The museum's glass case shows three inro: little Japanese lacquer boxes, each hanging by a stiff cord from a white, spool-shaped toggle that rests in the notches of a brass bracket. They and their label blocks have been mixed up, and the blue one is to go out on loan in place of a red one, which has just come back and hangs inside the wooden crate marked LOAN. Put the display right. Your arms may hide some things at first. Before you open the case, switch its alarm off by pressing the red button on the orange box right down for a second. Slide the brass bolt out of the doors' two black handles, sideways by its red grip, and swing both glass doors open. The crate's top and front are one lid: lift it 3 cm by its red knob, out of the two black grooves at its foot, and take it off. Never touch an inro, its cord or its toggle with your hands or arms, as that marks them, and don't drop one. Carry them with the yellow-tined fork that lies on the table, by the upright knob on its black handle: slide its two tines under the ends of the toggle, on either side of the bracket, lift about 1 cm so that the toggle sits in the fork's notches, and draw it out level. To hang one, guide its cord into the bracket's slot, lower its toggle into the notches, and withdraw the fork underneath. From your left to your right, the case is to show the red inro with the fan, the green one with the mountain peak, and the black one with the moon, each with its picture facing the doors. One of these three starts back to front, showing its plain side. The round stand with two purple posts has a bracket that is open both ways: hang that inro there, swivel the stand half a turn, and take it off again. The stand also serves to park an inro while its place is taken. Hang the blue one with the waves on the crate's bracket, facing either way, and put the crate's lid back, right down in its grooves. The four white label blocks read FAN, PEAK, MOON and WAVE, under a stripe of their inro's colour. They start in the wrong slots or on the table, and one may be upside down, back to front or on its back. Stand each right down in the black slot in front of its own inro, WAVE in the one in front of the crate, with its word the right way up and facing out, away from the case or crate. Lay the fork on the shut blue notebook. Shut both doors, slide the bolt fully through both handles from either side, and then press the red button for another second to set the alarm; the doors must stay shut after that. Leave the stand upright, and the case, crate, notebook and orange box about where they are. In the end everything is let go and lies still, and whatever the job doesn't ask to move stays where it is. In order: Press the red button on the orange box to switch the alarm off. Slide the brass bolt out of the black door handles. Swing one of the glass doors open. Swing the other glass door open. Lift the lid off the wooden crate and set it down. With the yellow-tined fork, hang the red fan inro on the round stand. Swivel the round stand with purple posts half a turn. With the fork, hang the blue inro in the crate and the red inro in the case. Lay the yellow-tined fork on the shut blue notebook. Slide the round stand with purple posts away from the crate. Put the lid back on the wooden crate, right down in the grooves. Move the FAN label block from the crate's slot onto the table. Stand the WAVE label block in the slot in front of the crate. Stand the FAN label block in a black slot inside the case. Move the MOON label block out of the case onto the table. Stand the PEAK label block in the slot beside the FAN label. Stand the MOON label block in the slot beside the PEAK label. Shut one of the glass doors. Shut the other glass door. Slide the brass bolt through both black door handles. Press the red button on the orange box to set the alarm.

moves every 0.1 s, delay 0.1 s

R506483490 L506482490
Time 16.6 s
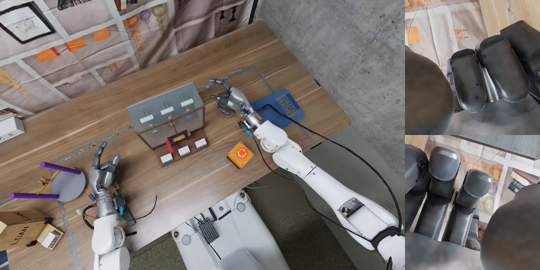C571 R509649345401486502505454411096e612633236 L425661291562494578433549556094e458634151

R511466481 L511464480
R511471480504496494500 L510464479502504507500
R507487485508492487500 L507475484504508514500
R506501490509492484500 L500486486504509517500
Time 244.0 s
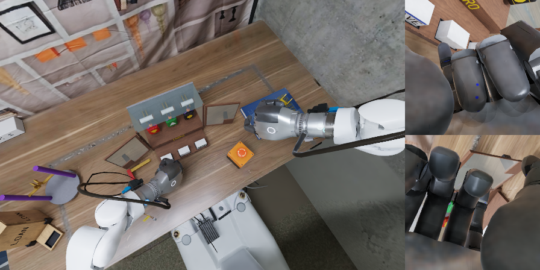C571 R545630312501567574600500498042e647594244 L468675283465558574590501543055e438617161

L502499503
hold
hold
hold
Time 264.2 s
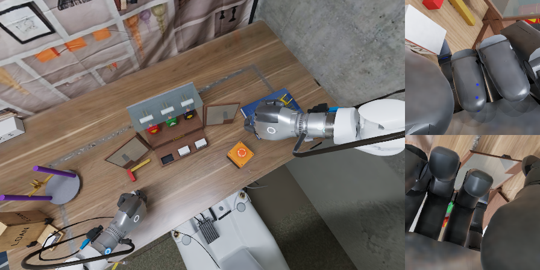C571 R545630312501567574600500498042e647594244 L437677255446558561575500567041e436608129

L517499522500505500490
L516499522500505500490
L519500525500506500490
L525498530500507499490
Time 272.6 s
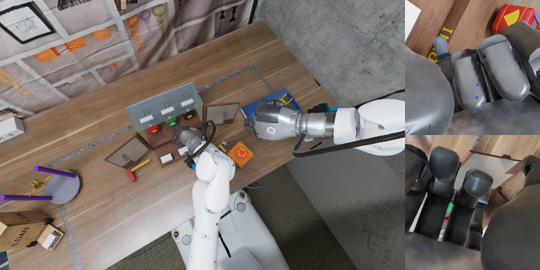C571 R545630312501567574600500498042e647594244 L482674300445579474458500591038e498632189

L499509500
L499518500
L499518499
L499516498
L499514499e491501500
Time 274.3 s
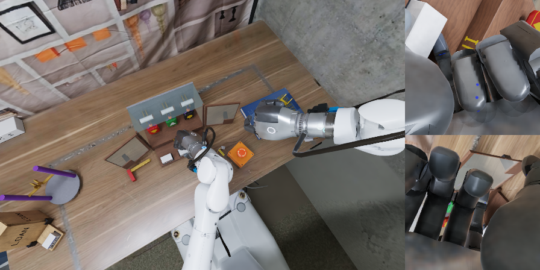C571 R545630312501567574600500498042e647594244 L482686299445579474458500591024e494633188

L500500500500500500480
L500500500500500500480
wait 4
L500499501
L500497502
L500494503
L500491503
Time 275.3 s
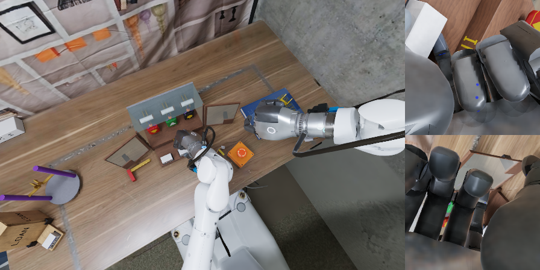C571 R545630312501567574600500498042e647594244 L482685300445579474457500590024e494633189

L500482500
L500473497
L500479495501509500490
L501490493501518500490e474510480
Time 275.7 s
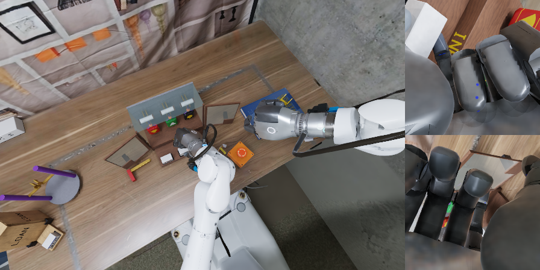C571 R545630312501567574600500498042e647594244 L483679299444579475460500592024e492633188

L499498489500520501490
L499497489500520501490
L501496490501521500490
L498497490501520501490
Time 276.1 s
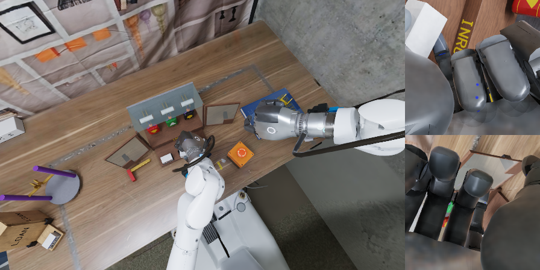C571 R545630312501567574600500498042e647594244 L485678295440579491487501599024e482636180

L497498489501519501490
L499498490501520500490
L498498490501520501490
L497498490501520501490
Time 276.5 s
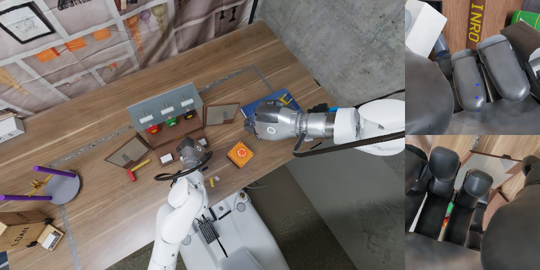C571 R545630312501567574600500498042e647594244 L486679291440580509516501599024e470635173

L498497491501520501490
L497497491501520501490
L498497491500520501490
L497497491500520501490
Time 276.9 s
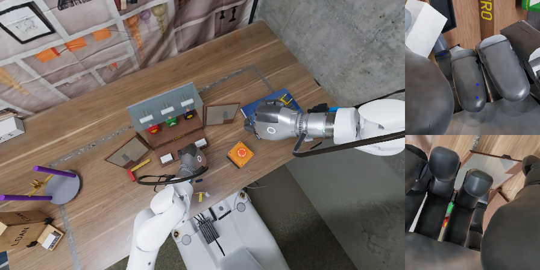C571 R545630312501567574600500498042e647594244 L487679286446580527544500590024e459632170

L497498492501520501490
L497500491500520501490
L499501490500520501490
L498500491500520501490
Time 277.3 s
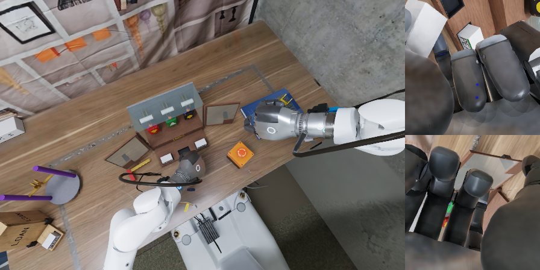C571 R545630312501567574600500498043e647594244 L487678283456579542568499573024e450625170

L499501490500520501490
L499501490500520501490
L500501489499520501490e479474510
L500501489499520501490e480473512
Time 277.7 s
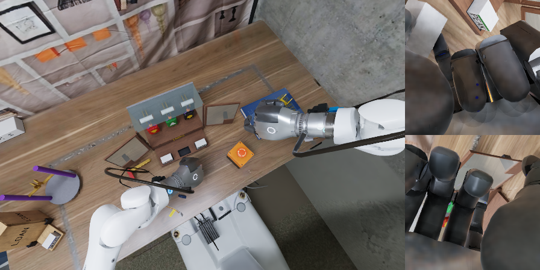C571 R545630312501567574600500498043e647594244 L488678279470579553586499551024e443618173

L499501490500520501490
L501502489500520500490
L502503490499520500490
L501505491499520501490
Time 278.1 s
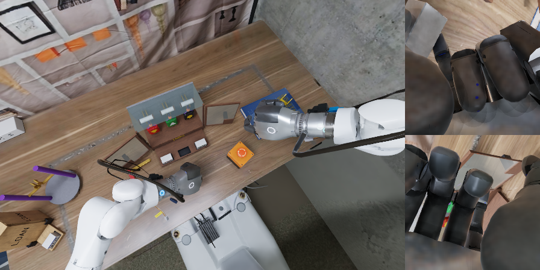C571 R545630312501567574600500498043e647594244 L488679274486579560597499524024e437609177

L500510495500511501490
L501513497500503500490
L501514497
L501512498
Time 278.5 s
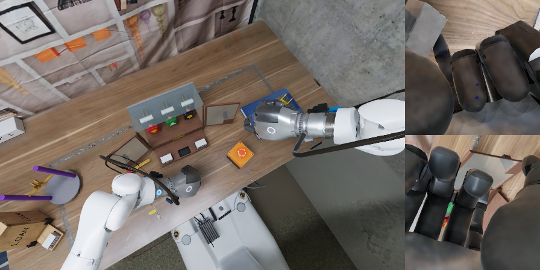C571 R545630312501567574600500498043e647594244 L488682273493579561599500512024e436606180

L501509499e500498502
L501506499e499497502
L499506500
L499506501
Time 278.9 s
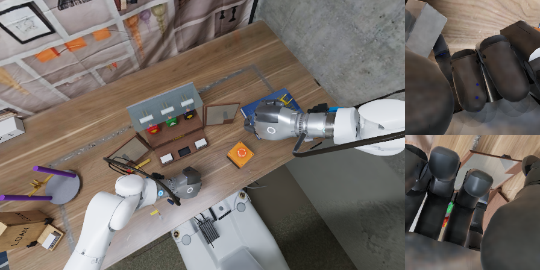C571 R545630312501567574600500498043e647594244 L488685272494579561599499511024e436606181

L500507500
L501505500
L501503499
hold
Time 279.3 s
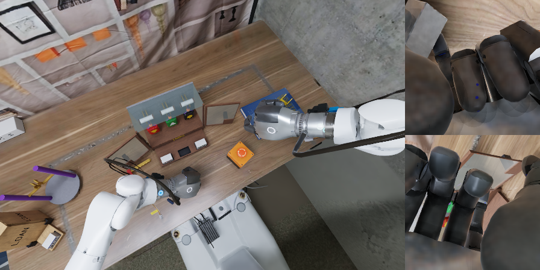C571 R545630312501567574600500498043e647594244 L488687273493579561599500512024e436606181

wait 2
L500499501500500500524
L499497503500500500524
L499498503500500500520
L498498502
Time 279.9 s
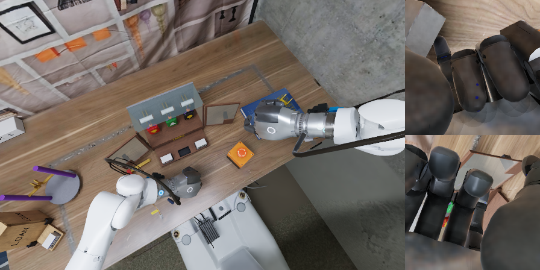C571 R545630312501567574600500498043e647594244 L488687273493579561599499511040e436606181

hold
hold
R490510497501497500500 L499489496
R480521494502494500500 L500480492
R475527490501492501500 L500475493
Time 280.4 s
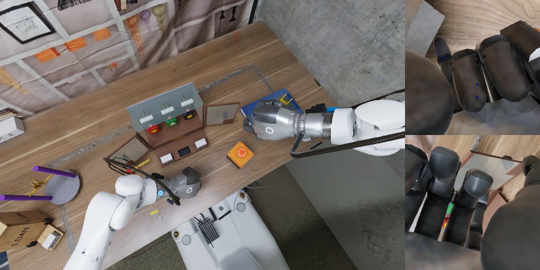C571 R544632313500565576600500500043e647595244 L488685272493580560599500512041e436605180

R474527488500492501511 L495475494501498501500
R473527489501492501511 L490474495501496501500
R474526489501493500506 L488475496501495501500
R474527488501493500500 L482476497502491501500
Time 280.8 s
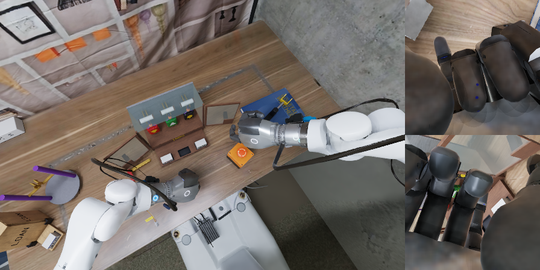C571 R534643310492564577599500510051e644600245 L486675269491579560599500515041e432602176

R473526489501492501500 L474476499502487502500
R473526489501492501500 L470477500502487503500
R475527490501493501500 L471475501503487503500e489486480
R474528490501493501500 L471475500503486502500e489484479
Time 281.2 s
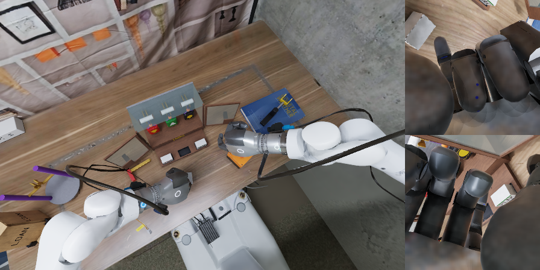C571 R525652307484561578598500520051e639605246 L477666268479578559595502532041e429600168

R475528490500493500500 L470476500503487503500
R474527490500492500500 L471475501503487503500
R473526491501492501500 L472476500502487502500
R475526491501493501500 L471476501502487502500
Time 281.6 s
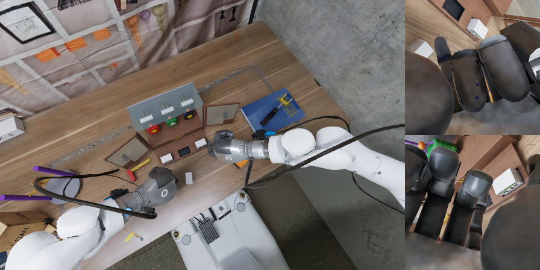C571 R515662304476559577595500530051e634611248 L466657268466575556587503549041e425594161

R475528490501493500500 L471476501503486502500
R474528490501493500500 L471475500503486503500
R474527490501493501500 L472477499502487503500
R485516493500496501500 L472476500502487502500
